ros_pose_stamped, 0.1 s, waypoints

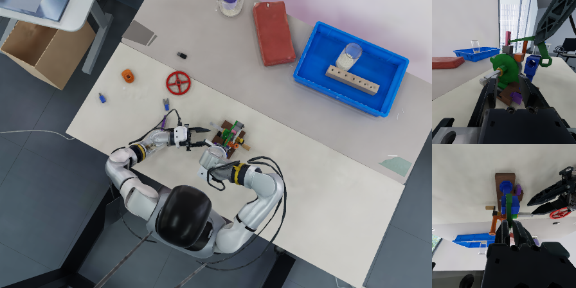R 254 -3 151, 39 -4 -92, 14 99 1, 7. L 284 62 95, 46 -89 3, -89 -46 0, 34. Camera 49 -72 1468, 16 7 -98, 40 -91 0
right_pose: {position: {x: 0.2538, y: -0.0032, z: 0.1509}, orientation: {x: 0.070, y: 0.977, z: -0.008, w: 0.200}}
right_gripper: {position: 0.0067}
left_pose: {position: {x: 0.2837, y: 0.0621, z: 0.0948}, orientation: {x: 0.594, y: -0.360, z: 0.614, w: 0.375}}
left_gripper: {position: 0.0343}

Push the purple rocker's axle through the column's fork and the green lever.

right_pose: {position: {x: 0.2601, y: -0.0048, z: 0.1507}, orientation: {x: 0.072, y: 0.977, z: -0.009, w: 0.200}}
right_gripper: {position: 0.0000}
left_pose: {position: {x: 0.2835, y: 0.0618, z: 0.0949}, orientation: {x: 0.594, y: -0.359, z: 0.614, w: 0.376}}
left_gripper: {position: 0.0354}
